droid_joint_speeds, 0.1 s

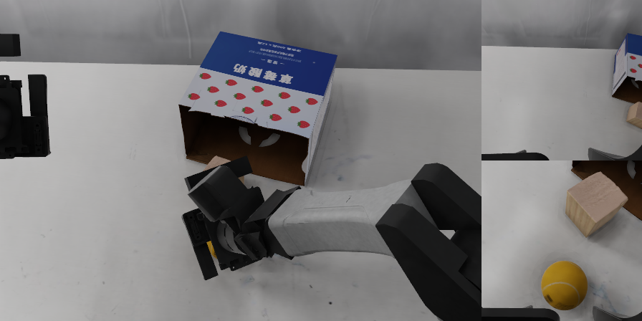R joints 50 108 64 -13 16 21, 292 7 37, 55 23 -80, 41 -91 2, 73. L joints 0 71 72 -41 -1 0, 338 294 259, 77 1 -64, 1 -100 -1, 74. Camera -232 0 905, 64 -1 -77, -1 -100 0

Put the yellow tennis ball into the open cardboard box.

[-0.02, 0.11, 0.06, 0.06, -0.02, -0.02, 0.00, 0.00, 0.00, 0.00, 0.00, 0.00, 0.00, 0.00]
